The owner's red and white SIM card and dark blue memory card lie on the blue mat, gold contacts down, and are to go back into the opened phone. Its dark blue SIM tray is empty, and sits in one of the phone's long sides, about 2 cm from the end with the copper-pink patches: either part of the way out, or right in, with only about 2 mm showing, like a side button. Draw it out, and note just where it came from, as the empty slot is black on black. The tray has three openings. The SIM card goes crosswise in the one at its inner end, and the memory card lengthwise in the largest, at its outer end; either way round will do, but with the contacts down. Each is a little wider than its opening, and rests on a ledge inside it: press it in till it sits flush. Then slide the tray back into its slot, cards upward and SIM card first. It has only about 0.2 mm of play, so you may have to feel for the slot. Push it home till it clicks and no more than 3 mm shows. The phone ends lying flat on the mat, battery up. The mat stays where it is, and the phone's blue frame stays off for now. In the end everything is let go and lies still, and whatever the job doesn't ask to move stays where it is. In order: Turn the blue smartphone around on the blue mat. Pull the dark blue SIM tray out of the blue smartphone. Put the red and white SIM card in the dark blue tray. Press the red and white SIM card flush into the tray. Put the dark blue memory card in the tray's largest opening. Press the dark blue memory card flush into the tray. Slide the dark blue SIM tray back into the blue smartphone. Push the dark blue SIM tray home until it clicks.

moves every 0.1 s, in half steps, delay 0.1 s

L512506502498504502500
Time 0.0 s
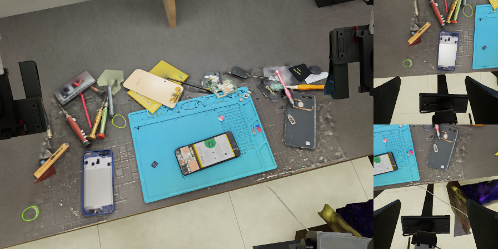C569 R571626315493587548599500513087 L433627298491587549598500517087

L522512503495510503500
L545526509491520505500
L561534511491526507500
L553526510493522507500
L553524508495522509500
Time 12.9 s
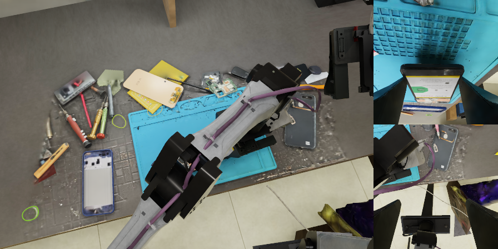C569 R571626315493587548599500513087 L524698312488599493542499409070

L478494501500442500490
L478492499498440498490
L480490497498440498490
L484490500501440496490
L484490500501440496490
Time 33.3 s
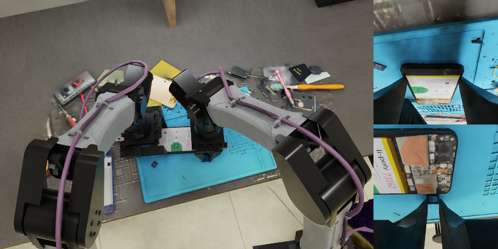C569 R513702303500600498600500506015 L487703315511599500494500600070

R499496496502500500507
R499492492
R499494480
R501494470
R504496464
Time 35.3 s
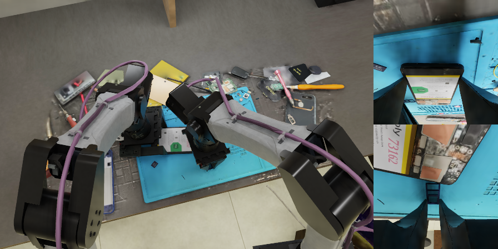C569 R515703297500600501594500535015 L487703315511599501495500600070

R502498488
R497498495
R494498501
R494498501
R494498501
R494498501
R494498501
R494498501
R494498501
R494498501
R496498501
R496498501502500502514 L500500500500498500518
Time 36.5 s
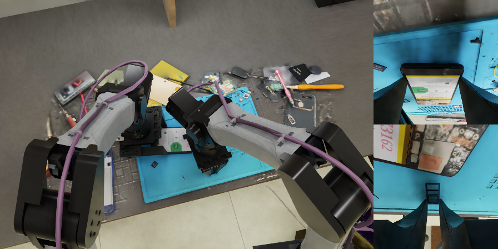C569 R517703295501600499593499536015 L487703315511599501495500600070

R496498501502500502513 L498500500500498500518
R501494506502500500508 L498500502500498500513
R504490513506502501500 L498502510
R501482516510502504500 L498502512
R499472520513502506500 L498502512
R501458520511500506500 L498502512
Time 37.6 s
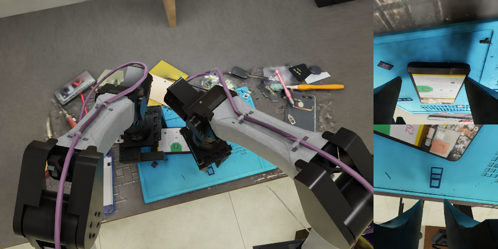C569 R515693298497600500590503544027 L487703313511599498495502600085

R524504591505466495500 L501474518510498498500
R524508591505468495500 L503470519511498496500
R525504597505466495500 L503464521515498496500
R527500601505462495500 L505456523517498495500
R524502595507466495500 L504452525517498495500
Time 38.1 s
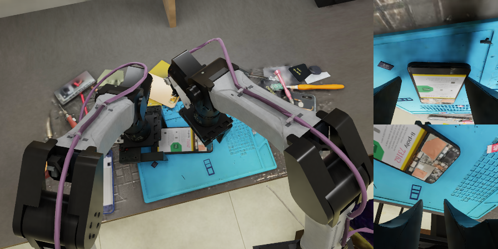C569 R517692313497600500578502562027 L487703313511599499495502600086

R527508597507464495500 L498438524515498494500
R531510598505462495500 L490424525515498494500
R529512585505470495500 L489424529517500495500
R526520565505478495500 L468422534521500493500
R523528546505484495500 L446422532523502493500
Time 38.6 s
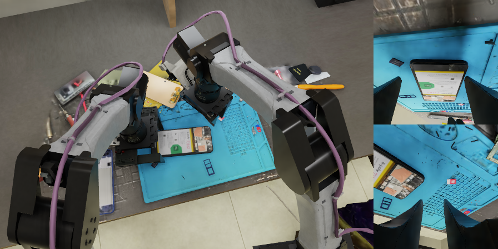C569 R520694327497600500564502576027 L484700311511599497492504600086

R520532542505490495500 L431418530521504493500
R520530538505494495500 L426422523521506493500
R521526532503498494500 L428426523521510493500
R520524529505500495500 L425424525523510493500
R520520527505502495500 L451430529525510496500
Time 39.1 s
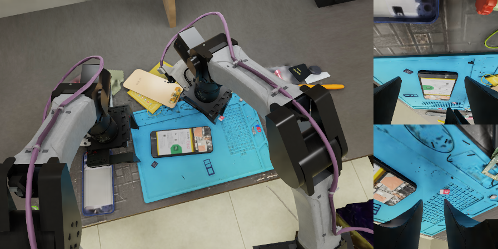C569 R520697329497600500560502580027 L468695309511599496489505599086

R521518523503504494500 L449428530525510496500
R523516520501504494500 L441426527525510496500
R523516520501504494500 L423424527525508496500
R523514522503504494500 L445430530525510496500
R521514519503504494500 L453432529525512498500
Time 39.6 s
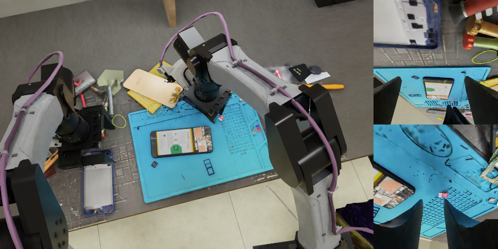C569 R520698329497600501560502580027 L455691308513599496489505599086

R518512517 L457436528525510498500
R510506512 L451438527525508498500
R505500509 L457440528523508497500
R501498506 L465442529523508497500
R499498506 L475448531523508497500
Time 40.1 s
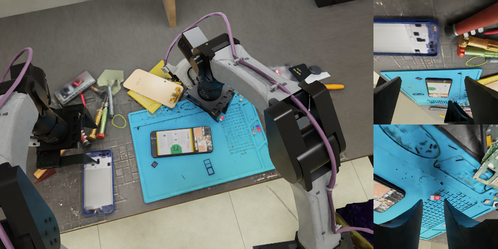C569 R522700331499600501561500579027 L445687307513599498491503600086

R497498504 L477454529520506499500
R497498504 L480454527518506499500
R497498504 L479454529518504499500
L477458529518504499500
L478460527516504499500
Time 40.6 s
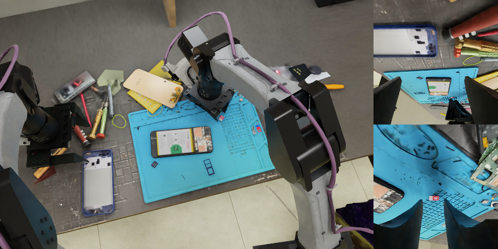C569 R522700332499600502561500579027 L442686307513599499492502600086

L480460525516504499500
L486462528518504499500
L489462529518504499500
L493462529518504499500
L493462529518504499500
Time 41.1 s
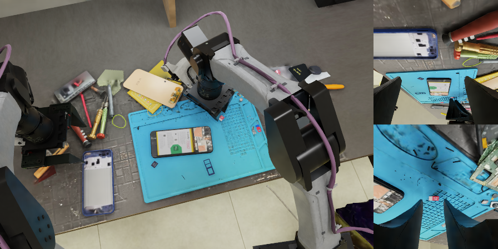C569 R522700332499600502561500579027 L440685307514599499493502600086

L493462529516502499500
L493462529516502499500
L494470523514502500500
L498480512510502500500
L499486506506502499500
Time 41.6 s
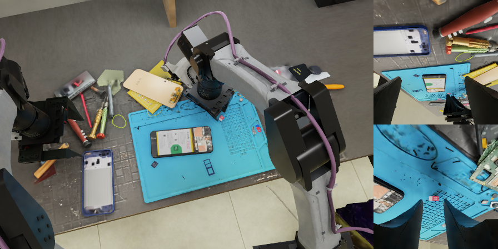C569 R522700332499600502561500579027 L440682310515599504494497600086

L499488506
L499490504
L500492500
L500494500
hold
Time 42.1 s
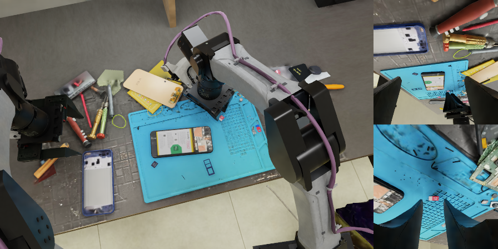C569 R522700332499600502561500579027 L440681310515599506494495600086

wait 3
R502506498498500500500
R503512496496500499500
R503512496
R501512494496500497500
R501512494
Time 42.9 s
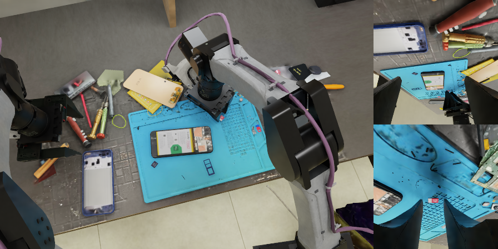C569 R522701332499600500561500579027 L440681310515599506494495600086

R501514494496500497500
R501514492494498497500
R501512494
R501508494
R501508494
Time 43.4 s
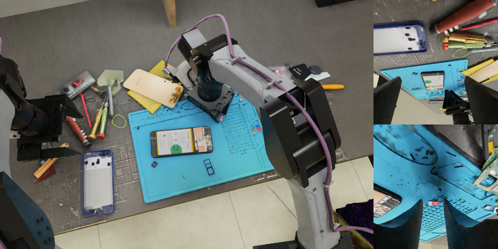C569 R523703331500600499561501579027 L440681310515599506494495600086

R501508494
R501508494
R501508494
R501508494
R501508496
R501508496
R501508496
R501508496
R501508496
R501508496
R501508496498500500495
R501508496498500500495
R501508494498500500495
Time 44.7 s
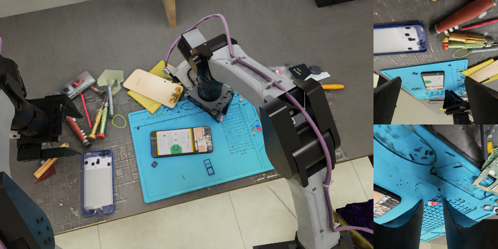C569 R523703332501600499561500579024 L440681310515599506494495600086

R499508492496500501495
R499508492496500501495
R497508491496500501495
R497508491496500501495
R497508491496500501495
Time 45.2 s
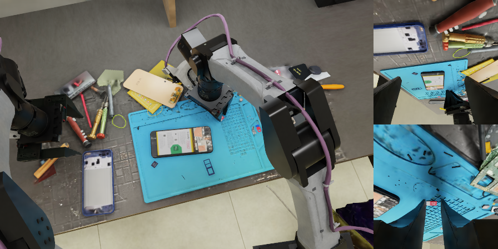C569 R523703332501600499560500580018 L440681310515599506494495600086

R497506491496502501495
R497508491496502501495
R497508491496502501495
R497508491
R497508491
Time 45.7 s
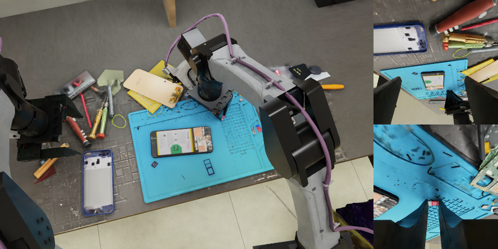C569 R523703332502600499560499580013 L440681310515599506494495600086

R497508491
R497500493499502504500
R497492495
R494482497503502505500
R492474501505500507500
R494460499505504507500
R494446499505508507500
R485436479507520509500
R475424466511534510500
R470426447513544510500
R462428433515550510500
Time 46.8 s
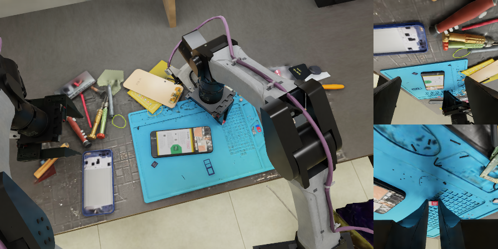C569 R523701326502600496569502572012 L440681310515599506494495600086

R457438425515552510500
R458446429515554510500
R469450453515544510500
R472450461515540510500
R475452468515536510500
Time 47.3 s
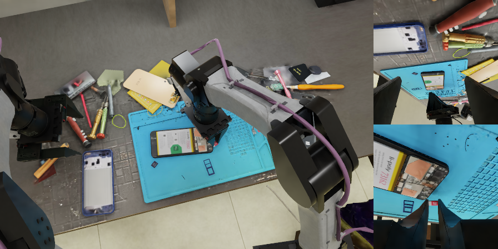C569 R518699312501600497584501554012 L440681310515599506494495600086

R475454464515534510500
R475454476515526510500
R478458482515522510500
R482462487515516510500
R484464487513512510500
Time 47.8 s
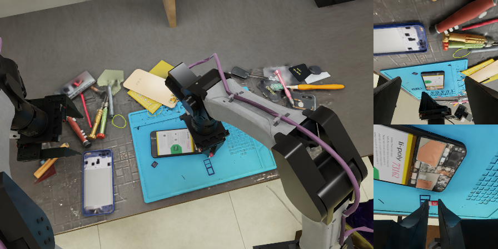C569 R515699305500600498592500539012 L440681310515599506494495600086

R483464489513510510500
R483462495513510510500
R484464500513508508500
R485468504515506508500
R489470506515504508500
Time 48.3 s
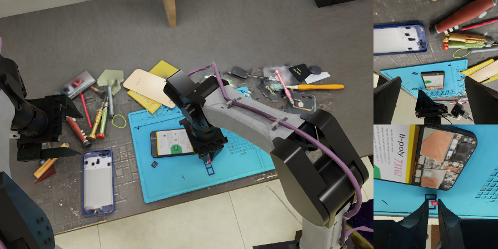C569 R514701303500600498593501536012 L440681310515599506494495600086

R491468505513502508500
R491462505513502508500
R491462505513502508500
R491460507513502508500
R489460508513502508500
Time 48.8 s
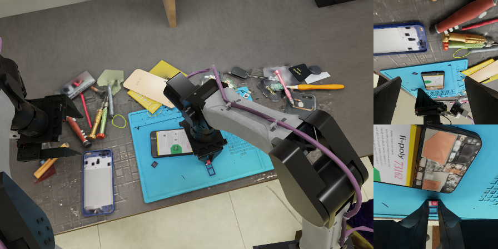C569 R514702302500600498594501535012 L440681310515599506494495600086

R491462509513502508500
R495472507509500505500
R499484506
R502496502
hold
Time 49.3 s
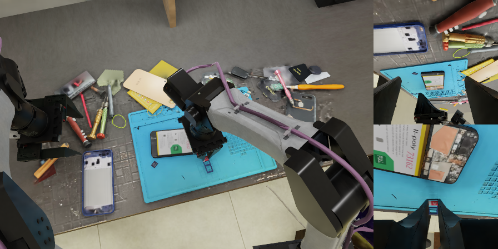C569 R512697303495600503594503535012 L440681310515599506494495600086

hold
R502508498498500498500
R505514497497500495500
R505520495495500495500
R505524493493500493500
R505524493493500493500
R507530491491500493500
R507532491489500492500
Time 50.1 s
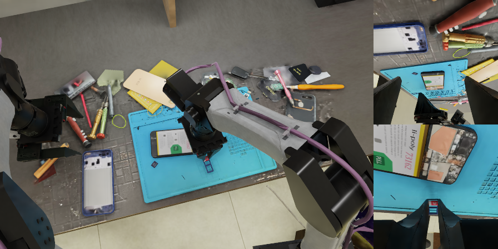C569 R512697303496600503594502535012 L440681310515599506494495600086

R509534491489500492500
R509532491489500492500
R507528491491500493500
R507526493491500493500
R507524493491500495500
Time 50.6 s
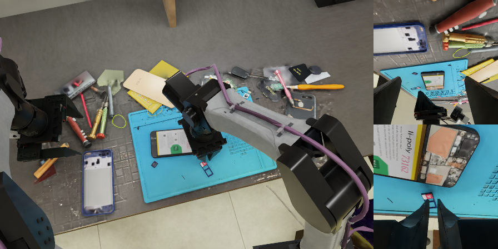C569 R513699302498600501594501535010 L440681310515599506494495600086

R507522493493500495500
R505520495493500495500
R505520493493500495500
R505516495495500495500
R502508498
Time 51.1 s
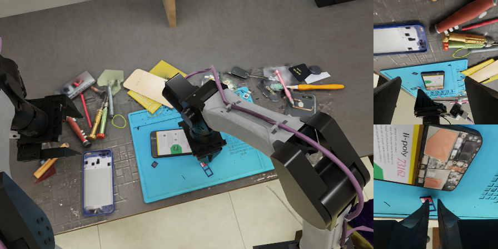C569 R514702302500600499594500535010 L440681310515599506494495600086

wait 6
R497490504502500502500
R495482505503500505500
R495478507507500507500
R492472511509500507500
R489474506507490507511
R483476503507478507511
R483476503507478507507
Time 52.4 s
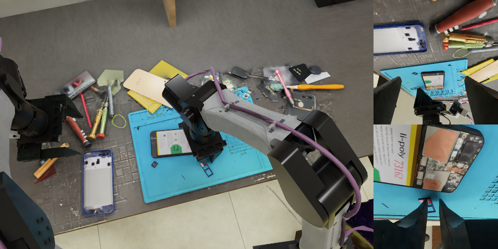C569 R514702301501600498593500536018 L440681310515599506494495600086

R477476503507472507500
R475478502509468507500
R477478507509474507500
R481478507507482507500
R484478514507490507500
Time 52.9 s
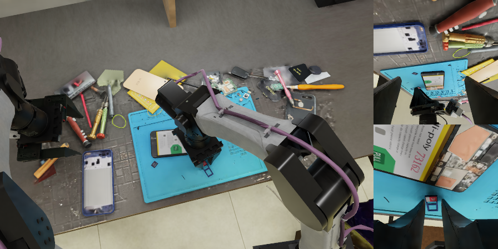C569 R512702300501600498586500550021 L440681310515599506494495600086

R484478514507494507500
R486478512507496507500
R486480510507496507500
R489482508505496507500
R489482508505498507500
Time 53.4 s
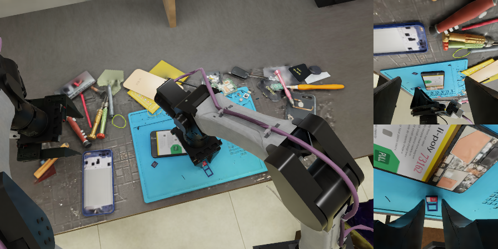C569 R512701300500600499585500552021 L440681310515599506494495600086

R491484507505498505500
R495490503
R498496500
hold
hold
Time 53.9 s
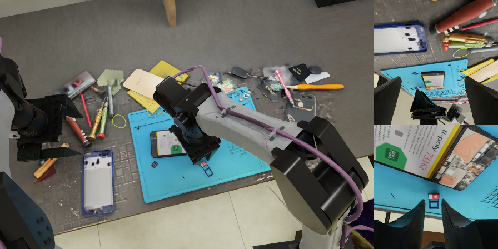C569 R511699301498600501585501553021 L440681310515599506494495600086

hold
R500502500500502500478
R502502498500502500478
R500502498500502500492
hold
R503502496
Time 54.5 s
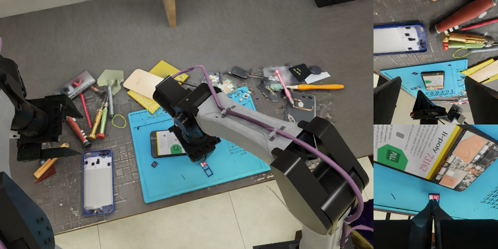C569 R510699302497600502585501553000 L440681310515599506494495600086

R503502496
R505510495496500497500
R507518493493500495500
R510528489491500493500
R512538488487500490500
R512536488487500490500
R512534488489500490500
R510526489491500493500
R510524489491500493500
R510524489491500493500
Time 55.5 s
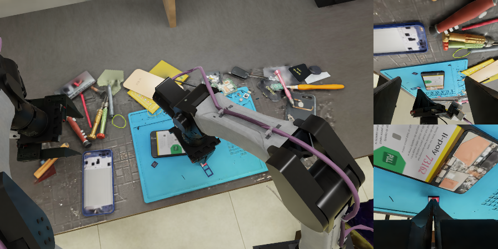C569 R511701301499600501585501553000 L440681310515599506494495600086

R509524491491500493500
R505508495496500497500
R497488504504500503500
R495480505505500505500
R495470507507500507500
R495470507507500507500
R495472507507500507500
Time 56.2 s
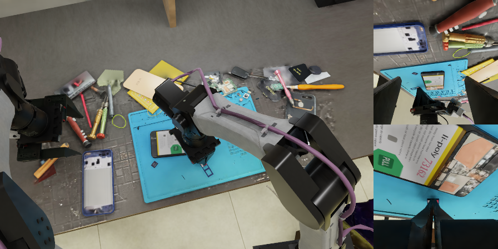C569 R511702301500600499585501553000 L440681310515599506494495600086

R495474505507500507500
R495476503505500507500
R497478504505500505500
R497478504505500505500
R498484502
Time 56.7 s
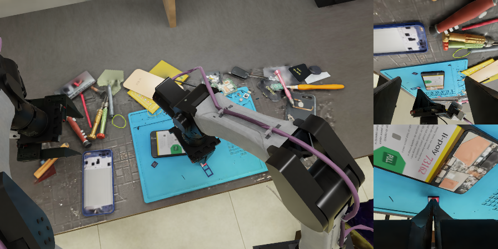C569 R510700301498600501585501553000 L440681310515599506494495600086

R500490500
hold
hold
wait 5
R500490500500504500500
R498478502500508500500
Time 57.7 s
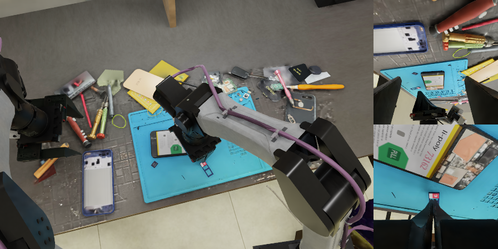C569 R510698301497600502585501553000 L440681310515599506494495600086

R487470504500524502514
R470464512501536504507
R451466517505548507506
R443476517505554507500
R442490511501556506508
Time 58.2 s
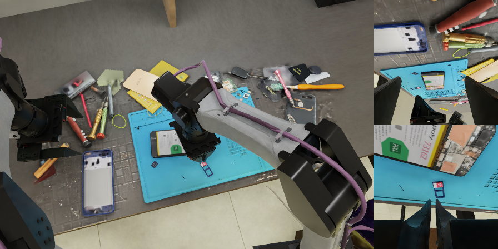C569 R507693300498600502593502536007 L440681310515599506494495600086

R442500509499558504506
R444510506498558502508
R445514504496558499505
R445514504496560499508
R442514507496560501506
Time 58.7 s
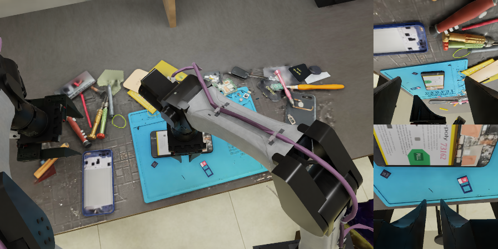C569 R499691300497600503600503506019 L440681310515599506494495600086

R442514507496560501505
R444514508496560501500
R443516505496560501500
R443516503496560501500
R445524504494560499500
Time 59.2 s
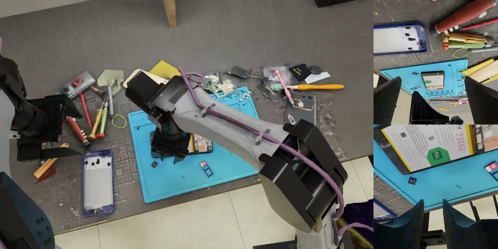C569 R490691300496600503596504472025 L440681310515599506494495600086

R451528504494556499500
R463528506496544499500
R471530506496532499500
R476530508498522500500
R478536509498518500500
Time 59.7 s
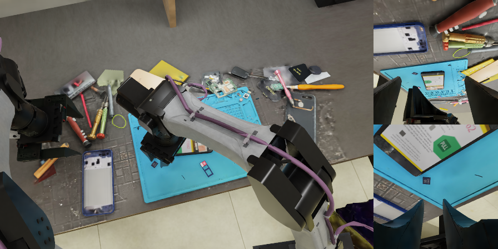C569 R484693299497600501585503447025 L440681310515599506494495600086

R481538507498514500500
R488540502496510497500
R492544501497506495500
R496546497495502495500
R500544498495502493500
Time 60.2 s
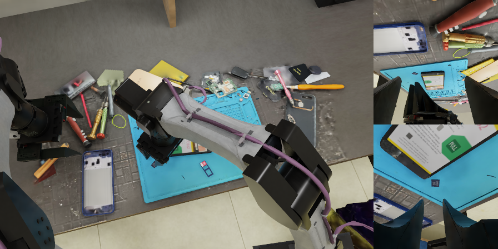C569 R481695301495600503581506442025 L440681310515599506494495600086

R503538496495502493500
R500534498497502495500
R500534498497500495500
R500532498497500495500
R500530498497500495500
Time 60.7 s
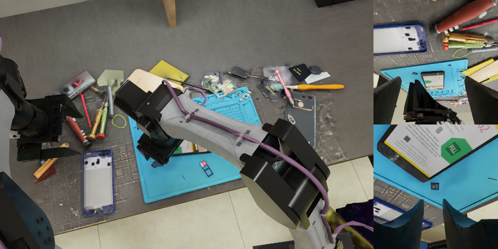C569 R481696301495600503581505441025 L440681310515599506494495600086

R502526498497500495500
R500516498
R500508500
hold
hold
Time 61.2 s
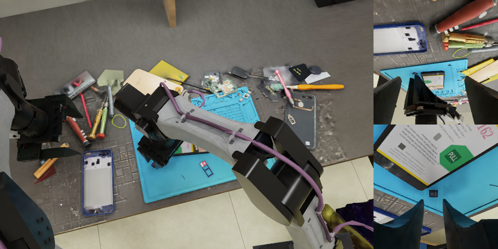C569 R481700300497600501581503441025 L440681310515599506494495600086

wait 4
R502506498498500498500
R502512498
R502510498499500496500
R502510498
R502508498499500496500
R504510499
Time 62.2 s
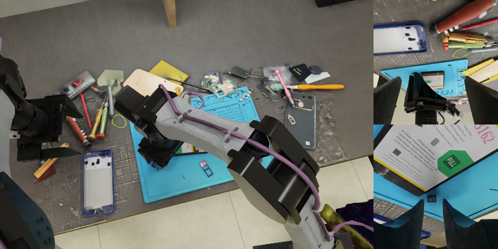C569 R482702300499600500581501441025 L440681310515599506494495600086

R504510501499500496500
R504508501
R504508501
R504508501
R504506501
R504506501
R504506501
R502506502
R502506502
R502506502
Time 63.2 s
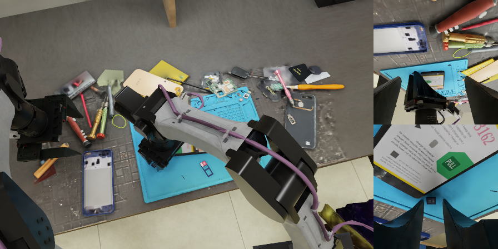C569 R482703300500600499581500441025 L440681310515599506494495600086

R502506500
R504506501
R504506501
R504506501
R504506501498500498495
R504506501498500498495
R504506501500500498495
R504506499500500498495
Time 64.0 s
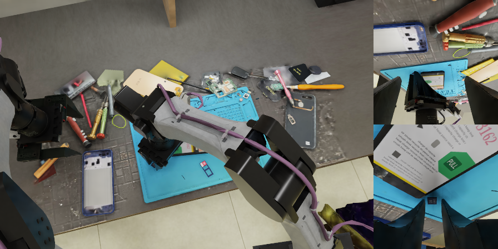C569 R481703300500600499581499441021 L440681310515599506494495600086

R506506499498500498495
R506506499498500498495
R506506499498500498495
R506506499498500498495
R506506499500500498495
